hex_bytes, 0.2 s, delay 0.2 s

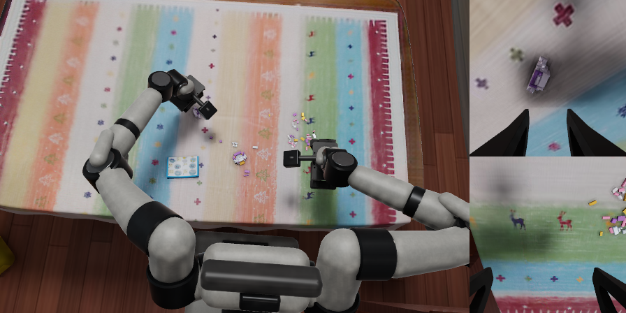R 237 1086 294, 0 100 0, 6 0 100, 89. L -143 1165 529, -1 100 -1, -67 -1 -74, 34. Camera 1221, 0 96 29, 100 0 0

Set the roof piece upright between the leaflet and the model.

80080080080080080002183B7D38927F17FB825A08
